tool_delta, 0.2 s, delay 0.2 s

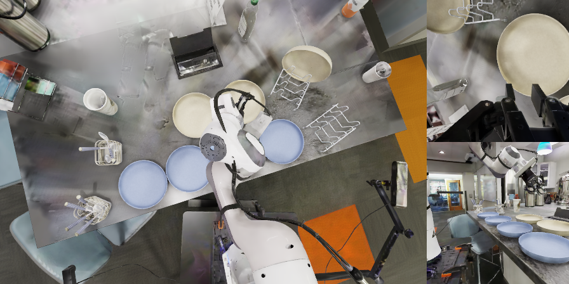R 146 761 209, 35 78 51, -38 62 -68, 28. Camera 988, 6 99 9, 100 -6 0

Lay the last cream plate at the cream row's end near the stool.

R583401548525496500501
